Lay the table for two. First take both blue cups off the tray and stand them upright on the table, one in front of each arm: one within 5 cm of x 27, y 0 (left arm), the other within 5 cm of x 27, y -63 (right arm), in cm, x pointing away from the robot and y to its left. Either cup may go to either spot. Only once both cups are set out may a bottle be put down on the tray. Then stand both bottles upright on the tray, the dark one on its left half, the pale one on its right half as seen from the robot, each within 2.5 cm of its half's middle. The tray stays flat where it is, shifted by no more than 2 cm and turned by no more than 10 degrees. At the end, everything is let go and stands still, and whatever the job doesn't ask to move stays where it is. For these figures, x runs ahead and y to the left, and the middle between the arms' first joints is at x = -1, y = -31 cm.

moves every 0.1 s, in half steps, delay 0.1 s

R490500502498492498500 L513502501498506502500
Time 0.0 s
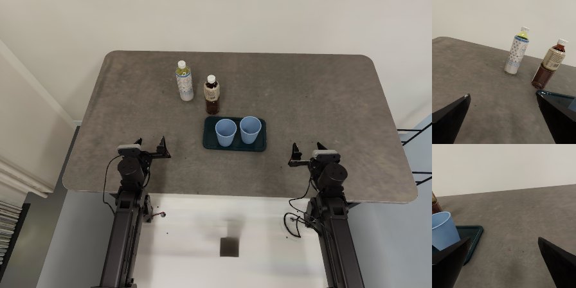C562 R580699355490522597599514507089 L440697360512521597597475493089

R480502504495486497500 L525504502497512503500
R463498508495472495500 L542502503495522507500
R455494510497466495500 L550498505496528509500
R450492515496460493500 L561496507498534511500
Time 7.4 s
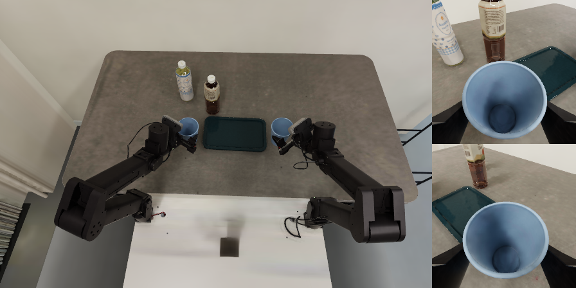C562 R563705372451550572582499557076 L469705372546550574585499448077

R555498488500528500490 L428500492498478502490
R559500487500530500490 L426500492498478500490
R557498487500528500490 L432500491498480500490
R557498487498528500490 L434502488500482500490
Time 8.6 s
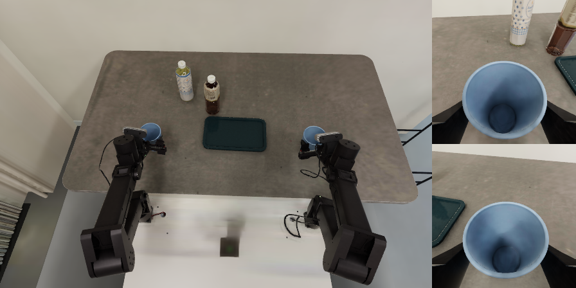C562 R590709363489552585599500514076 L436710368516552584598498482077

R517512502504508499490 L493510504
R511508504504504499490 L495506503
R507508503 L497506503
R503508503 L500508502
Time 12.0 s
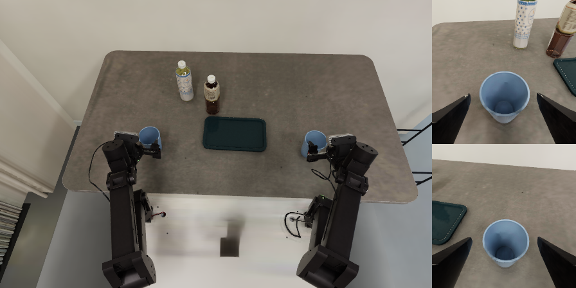C562 R592696357488550586599499514087 L432700361514549586599500484088

R446488543498484498500 L507476513498506500500
R447488545500488498500 L511486520498506500500
R444488543500490498500 L510488524500506500500
R468492530 L504488520
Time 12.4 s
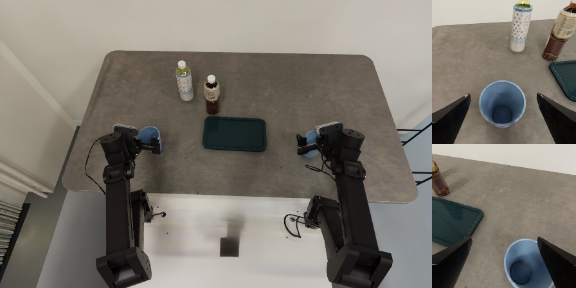C562 R579693366476552582596499529087 L434695365517550585598499480088

R466492530500496500500 L508492527502504500500
R453494535500492500500 L515494538
R439492540502490500500 L517492547502504500500
R462492529502494500500 L510492535
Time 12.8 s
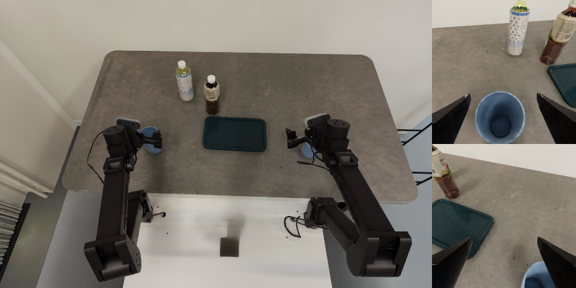C562 R571693371471553580594500534087 L436695370520551584598499478088

R460492530502494500500 L512494536502504502500
R449494536500492500500 L519496547
R437494541500490500500 L523496554502506500500
R460494530 L513494538
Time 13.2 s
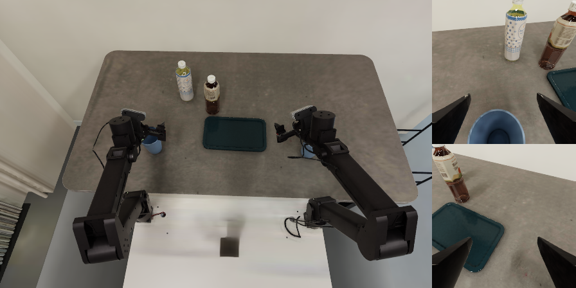C562 R561692377465553577591500541087 L439695378522551583597499475088

R459496528502494500500 L515494538502504500500
R446498535502492500500 L521494547502504500500
R435496539502488500500 L523496554502506500500
R457494528502494500500 L515496538
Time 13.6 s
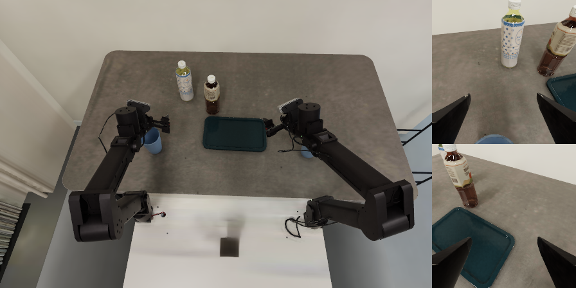C562 R550692383460553575588499547087 L443694386525551582596498472088

R457496526502494500500 L515496538502504502500
R446498533500492500500 L520496545500506502500
R435500537500488500500 L522496552
R457500526500494500500 L517496537500504500500
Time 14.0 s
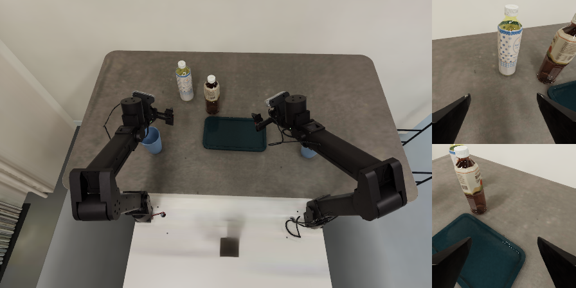C562 R538691390454554571584499554087 L447694396528551582595499468088

R454498525502492500500 L515496538500504500500
R444500531502490500500 L518496545500506500500
R432502534502488500500 L522498552500508500500
R454502523502492500500 L516500535
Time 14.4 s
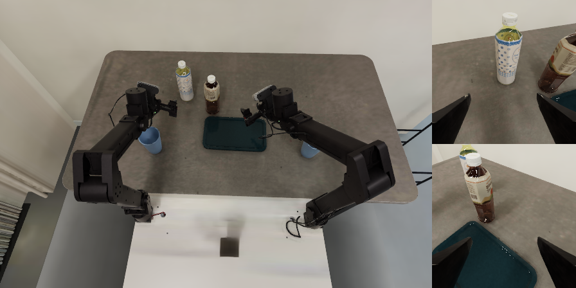C562 R528691395450553568580500560087 L449693404530551581594499466088

R454502523502492502500 L518498535500506500500
R443502529502490502500 L522498542500508500500
R437502529502486502500 L524500544500508500500
R452502521500488500500 L520502532500506500500
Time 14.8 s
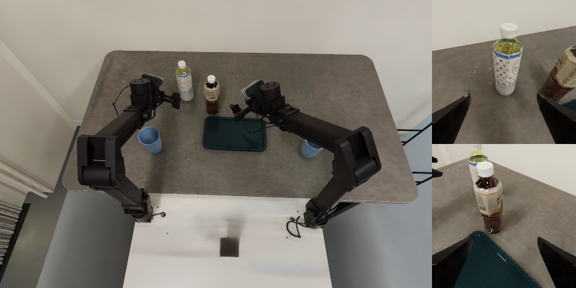C562 R519691400446552566577500564087 L452692411532550580593499463088

R461504517500492500500 L516502527500506500500
R466508512500494498500 L514502524
R470510511500494498500 L513502520498506500500
R477508509 L512502516
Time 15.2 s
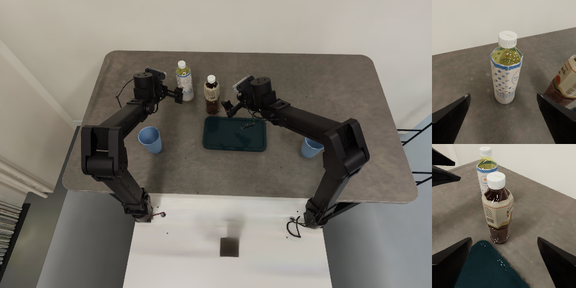C562 R511691404442551563573500568087 L455691417534550580592499461088

R481508506500496498500 L509506510
R483510506500496498500 L508510508
R485510505500496498500 L508510508498504500500
R485510505500496498500 L508508508
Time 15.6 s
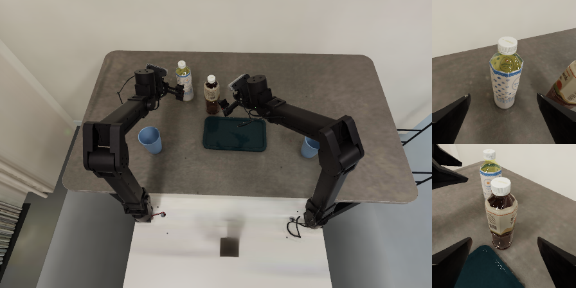C562 R508691405440550562572500569087 L456691420535550579592499460088

R485508505 L508506508
R488508503500496498500 L508504506
R494510499 L506506501
R498510498 L504510499
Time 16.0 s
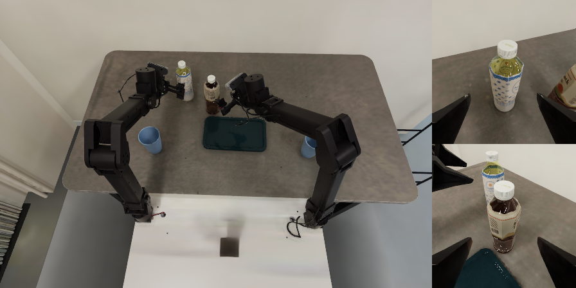C562 R506691406439550562571499570087 L456690421535549579592499460088

R498510500 L503510497
R498510500 L503510497
R498510500 L504510499
R500506498 L504508499
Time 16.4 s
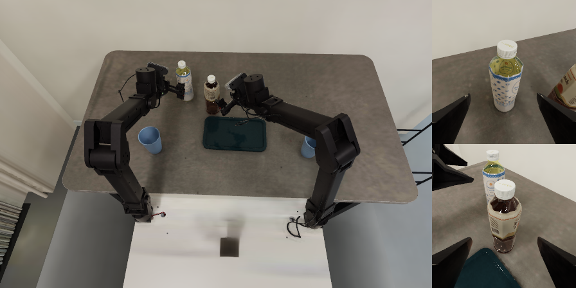C562 R506691406439551561571499571087 L456691421535550579592499460088

L502506498
hold
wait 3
R487510513 L508508519
R472518529 L518518535
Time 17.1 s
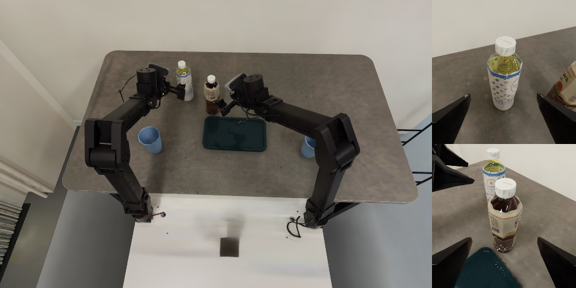C562 R505692406439551561571499571087 L457692421536551578591499459088

R461526537 L523526548
R460526542 L523526554
R464524541 L518522551
R470520538 L516520544
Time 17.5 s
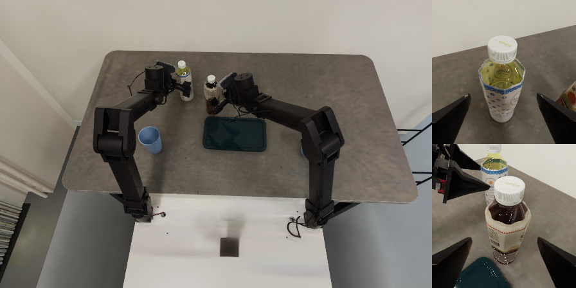C562 R498698412439552560570499572087 L462697429537551577591499458088

R478514530 L512514534
R483508522 L508510527
R491504514 L504504518
R496502509 L500502510
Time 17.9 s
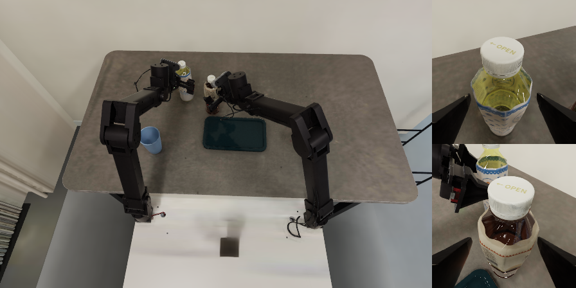C562 R493701417439552560570499572087 L464701435537551578591499458088

R500500508500502502460 L499500506502498500460
R499498506500504502460 L499500504502498500460
R501496506500502502466 L499500504500498500465
R499498504500502502480 L499500504500500500482
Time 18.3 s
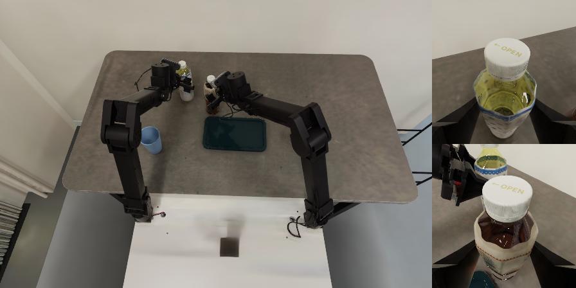C562 R493701418439552560570499571056 L464701436536551578591499459055

R498498502500502502483 L500500502500500500485
R498496502500500502485 L500500502500500500485
R498496502500500502486 L500500502500500500485
R498498502500500502486
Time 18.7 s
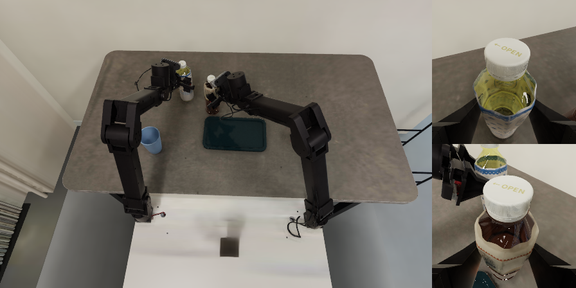C562 R493702418439552561570499571053 L464701436536551578591499458055

R498498502500500502487
R500476502 L500478500
R500454500 L500458500
R500438500 L500442500
R498420502 L501422504506500499490
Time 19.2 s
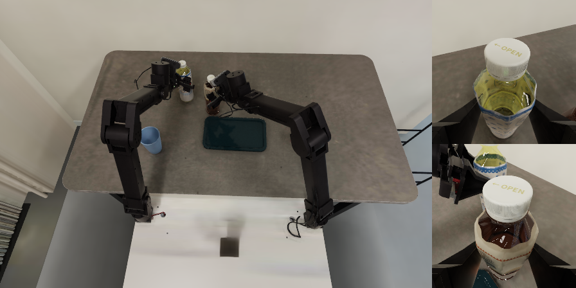C562 R494701417440555559570500571052 L464700435536555576591498459055

R495424507510500506490 L502428508512500497490
R492434510514500507490 L500446510514500497490
R492448510514500507490 L502466508510500498490
R494454510512500508490 L502468508510500498490
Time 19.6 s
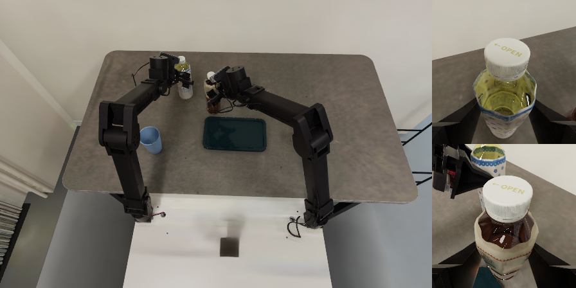C562 R494697417441557558571501571052 L464695435536555576591498459055

R492452510512500508490 L502468508510500498490
R492452510512500508490 L502466510512500497490
R494456510512500508490 L500468510510500498490
R495468507510500506490 L502474508508500498490
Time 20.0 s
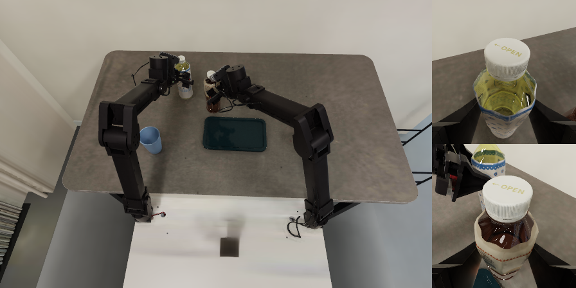C562 R494694417441554560571500571052 L464693436536553577591498459055

R497484505 L501486504
L500496502
hold
hold
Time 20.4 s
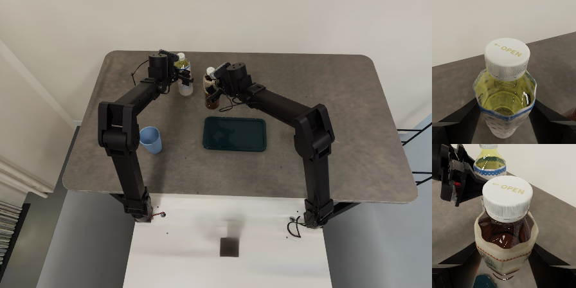C562 R493692418440552561571499571052 L464691436536551578591499459055

R505500478
R510498455
R514496435500502500490
R517494429500504502490
R516496437500506502490
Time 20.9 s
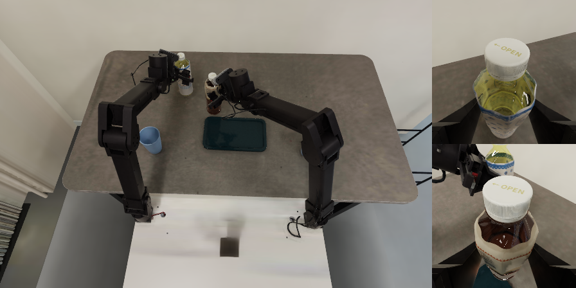C562 R495691409440552561571499571052 L464691436536551578591499459055

R519496440500508502490
R522496435500508500490
R520498444498506500490
R514506454
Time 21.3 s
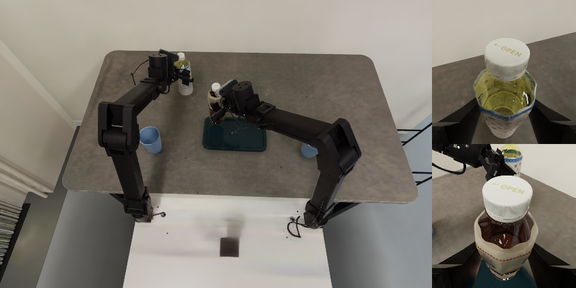C562 R499689396442552563573499569052 L464691436536551578591499459055

R515514458500506500490
R513514475
R508522488
R507528496
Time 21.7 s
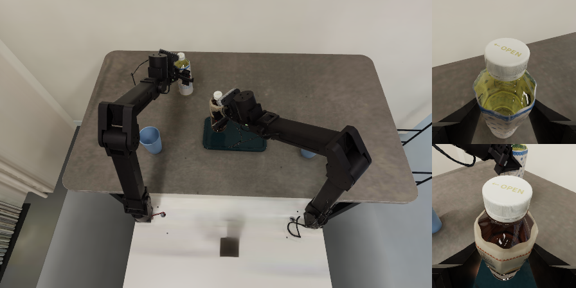C562 R500690388442552563573499568052 L464691436536551578591499459055

R507534494
R505530495
R502520498
R502518500
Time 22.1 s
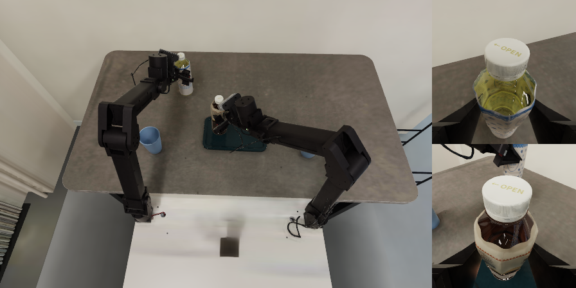C562 R501695387443551564574498568051 L464691436536551578591499459055

R504520501
R504526501
R504528501
R504526501
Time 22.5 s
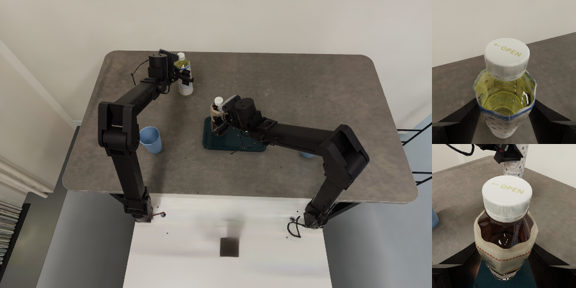C562 R501697387442551564574498568051 L464691436536551578591499459055

R504518501
R504512501
R504510501
R504510501
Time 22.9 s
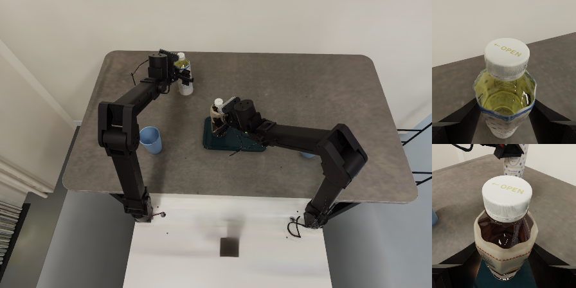C562 R501698387442551564574498568051 L464691436536551578591499459055

R504510499
R504506499
hold
hold
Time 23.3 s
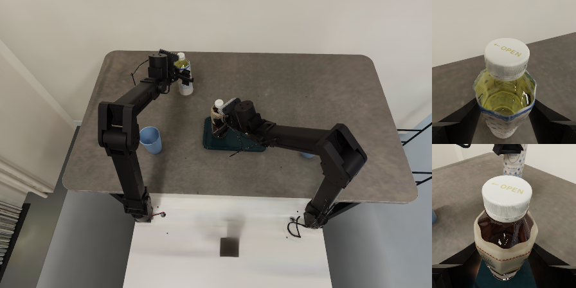C562 R501700387443551564574499567051 L464691436536551578591499459055

hold
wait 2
R500500500498500500537 L513496495
R500500500498500500538 L527492492
R502504500498500498526 L550486487500496500490
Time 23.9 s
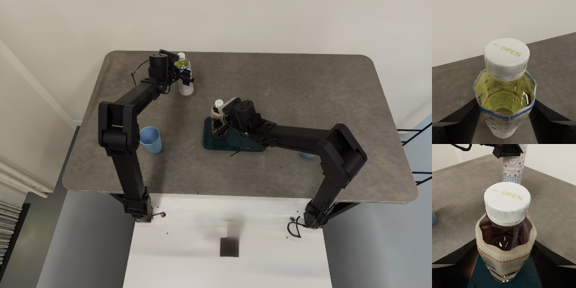C562 R501697388442548566574499567072 L465691436536551578591499459055

R508532490492500492506 L562480484
R519528477490500490500 L567476481500494502490
R528510469492500494500 L565478481500492502490
R524492472 L552482484500490502490
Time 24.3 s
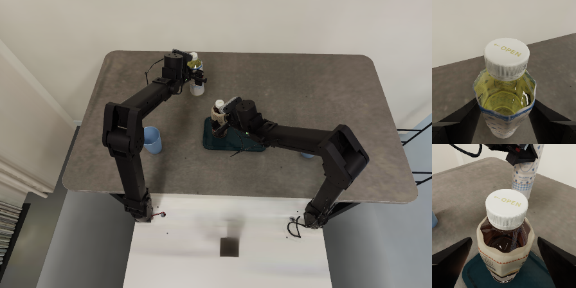C562 R502697386442549565575499567087 L479688433536551578591499459055

R530486469 L551482482498490500490
R539486463497502497500 L553480482498490502490
R541484464 L553482482500490502490
R552490468497508497500 L555486479498490502490
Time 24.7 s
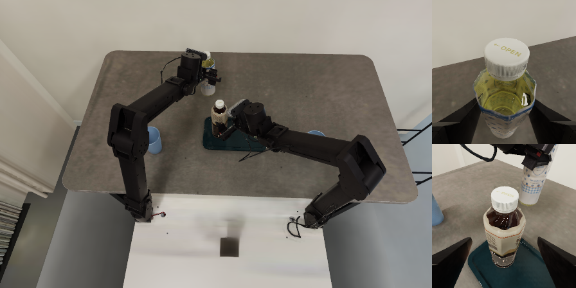C562 R508692381442549566575499566087 L491683430534550580592499462055

R565494469495512497500 L553492480497488503490
R573496469495516497500 L553492480497488503490
R547500481495510497500 L530498487498490502490
R548506485495512497500 L527498484499490504490
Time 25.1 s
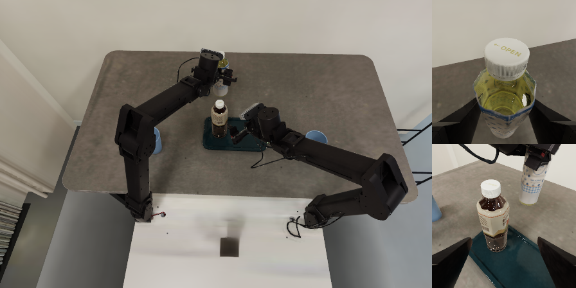C562 R519688375447549569579499561087 L504680425532550580593498464055

R563506481497516497500 L533496482499488506490
R578502480497520497500 L548492475499488504490
R555504488497514497500 L536496479498492502490
R554506486498512498500 L532500476499490504490
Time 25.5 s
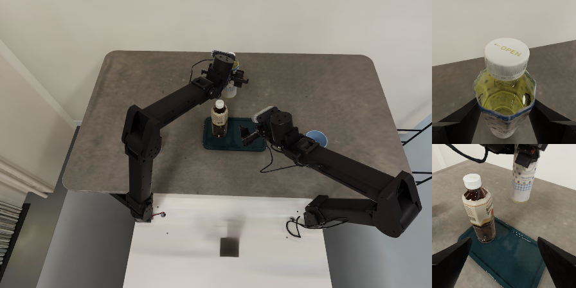C562 R530687372454549574585499553087 L514678421530550581594498466055

R566508483496516499500 L531502473499486506490
R576504481496520499500 L541500464501486506490
R552508486495514497500 L533500472499490504490
R554508486497514497500 L524504470499488504490
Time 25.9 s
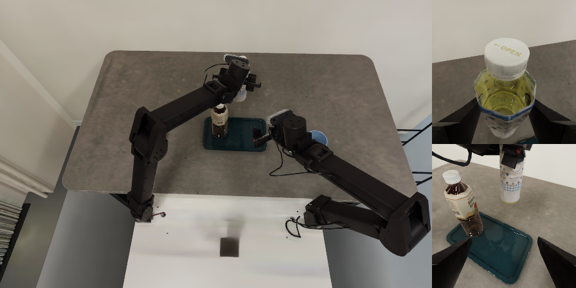C562 R542687370462549578590500544087 L523677415528551582595498469055

R566506483498516498500 L521506465501484506490
R578504480498520498500 L531508454501484506490
R552508484495514497500 L525508466499490504490
R551510482495514497500 L510512465499490506490
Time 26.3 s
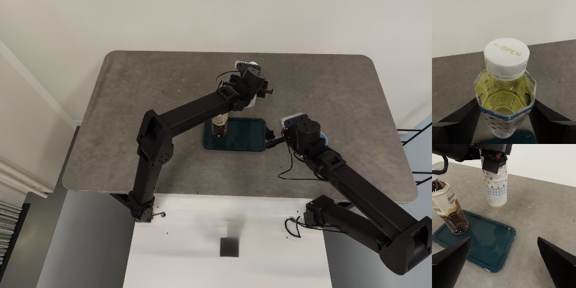C562 R553686367471548582594499534087 L532678408525551582596497472055

R565508481496518499500 L501518459502486508490
R575504479496522499500 L505524448502484508490
R547508483496512499500 L505516458501490506490
R547508481496512499500 L494520462503490505490
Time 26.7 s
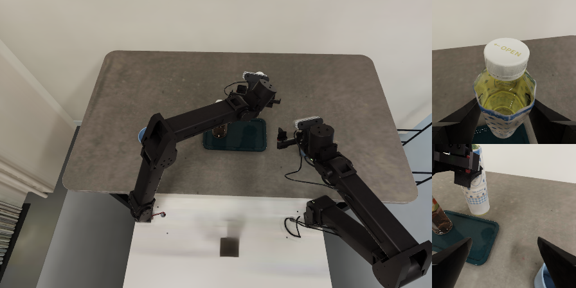C562 R566686365482549585598499521087 L537681399523552582597497474055

R561506480498518498500 L481532459504488507490
R571504478498522498500 L479536452506486507490
R547508481496514499500 L487520462505490505490
R537508483496512499500 L485518479507490503490
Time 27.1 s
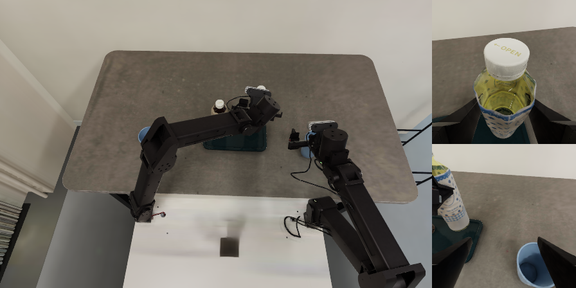C562 R577685362493549587600500508087 L538688389521553582597499475055

R539506483496512499500 L477520489507488503490
R539506483498512498500 L473526492507488505490
R529506485498508498500 L479522488506490507490
R522504489498506498500 L482512492507492505490
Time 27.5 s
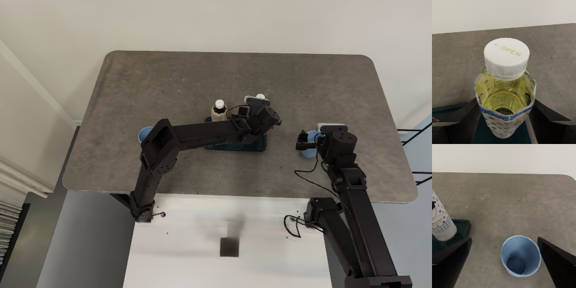C562 R585685359502549587600500498087 L537694386521553582597498477055

R512506491 L481504498507492505490
R503504493 L478506503508490506490
R497504495 L479504505508490506490
R497504497 L480508504506490507490
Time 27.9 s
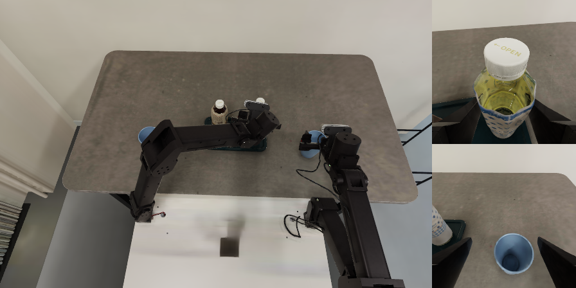C562 R588686359504549587600499495087 L537696385522552583597497476055

R497504497 L480514502506492507490
R497504497 L480518502506492507490
R497502497 L480516502504492507490
L482506502504492507490
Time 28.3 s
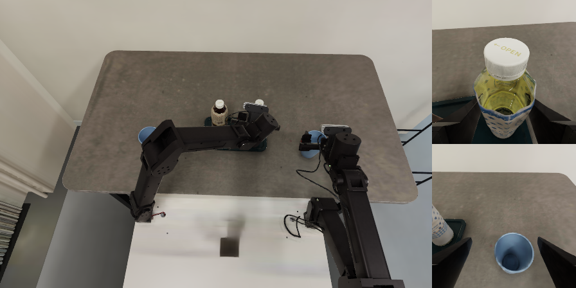C562 R587686358504550587600499496087 L537699384522552583597497477055

L482502504506492507490
L482504504504492509490
L482502502504492509490
L480504502504492509490
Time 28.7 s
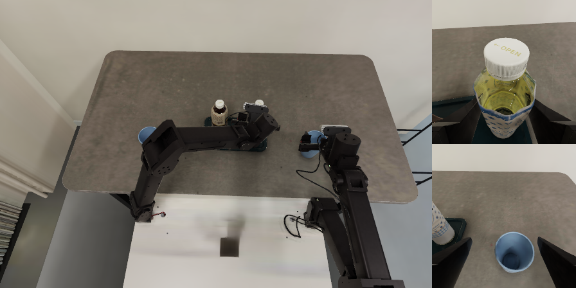C562 R587686358504550586600499496087 L537699384521552583597497477055

L484502504504494507490
L488502503503496505490
L492502502
L496502499
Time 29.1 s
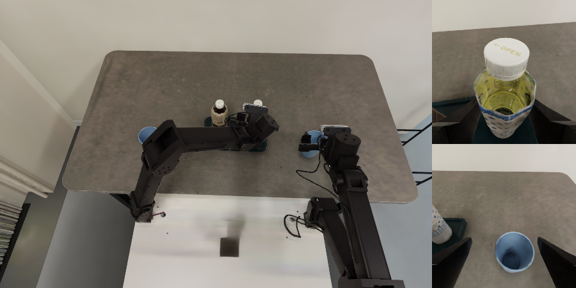C562 R587686358504550586600499496087 L535699385517551585598500480055

hold
hold
hold
hold
L500502500500500500535
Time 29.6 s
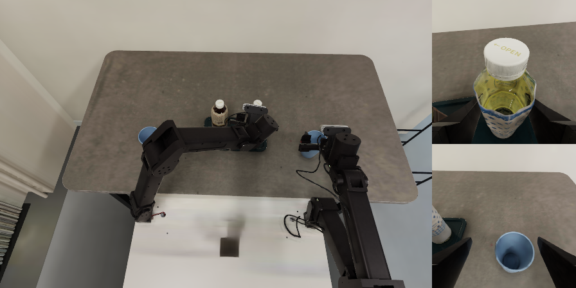C562 R587686358504550586600499496087 L535699385517550585598501480055

L500500500500500500535
L502504498498502500524
L503510495494504501506
L503512495494504501500
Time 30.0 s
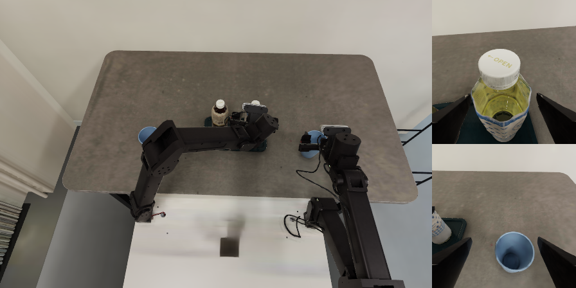C562 R587686358504550586600499496087 L535697385516548586598500482088

L501510496
L500508498
L496496482
L493486469
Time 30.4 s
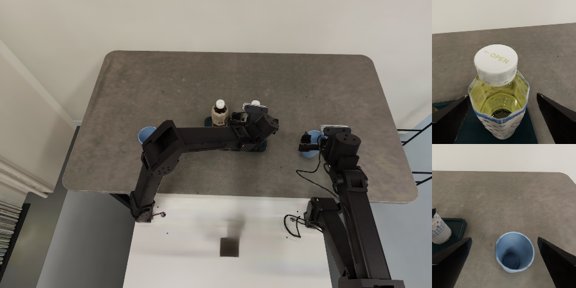C562 R587686358504550586600499496087 L535698385517550585598500480088

L491472453
L488466447
L482460438
L481454433
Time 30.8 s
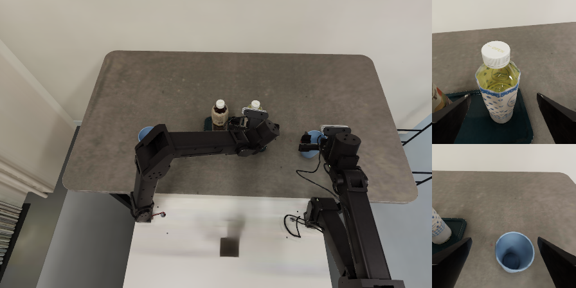C562 R587686358504550586600499496087 L534693375518551584598500479088

L482446438
L482442449
L486464473
L490488490
